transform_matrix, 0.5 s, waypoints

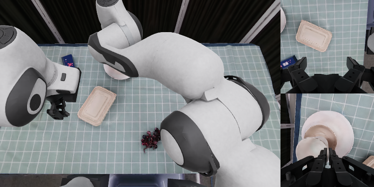R 632 139 157, 11 2 -99, -96 -25 -11, 5. L 326 257 297, -1 -1 -100, -100 -3 1, 85. Camera 156 1 867, 36 2 -93, 8 -100 0
right matrix: 0.252 -0.962 0.107 0.632 -0.968 -0.251 0.024 0.139 0.004 -0.109 -0.994 0.157; gripper: 0.005
left matrix: 0.034 -0.999 -0.014 0.326 -0.999 -0.034 -0.008 0.257 0.007 0.014 -1.000 0.297; gripper: 0.085

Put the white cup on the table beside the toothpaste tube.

right matrix: 0.267 -0.958 0.100 0.636 -0.964 -0.265 0.035 0.138 -0.007 -0.106 -0.994 0.161; gripper: 0.000
